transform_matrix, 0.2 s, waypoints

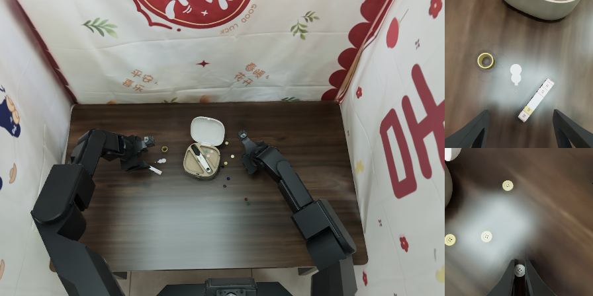R 571 -79 13, 42 35 -84, 65 -76 0, 9. L 547 260 58, 9 -50 -86, -98 -18 0, 59. Camera 56 24 1254, 40 -2 -91, -2 -100 1
right matrix: 0.639 0.647 0.415 0.571 0.546 -0.762 0.348 -0.079 0.542 0.004 -0.841 0.013; gripper: 0.009
left matrix: 0.161 -0.983 0.091 0.547 -0.848 -0.184 -0.497 0.260 0.505 0.003 -0.863 0.058; gripper: 0.059

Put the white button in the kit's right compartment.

right matrix: 0.633 0.650 0.419 0.572 0.546 -0.760 0.353 -0.074 0.548 0.006 -0.837 0.051; gripper: 0.004
left matrix: 0.158 -0.984 0.088 0.547 -0.850 -0.181 -0.495 0.260 0.503 0.004 -0.864 0.058
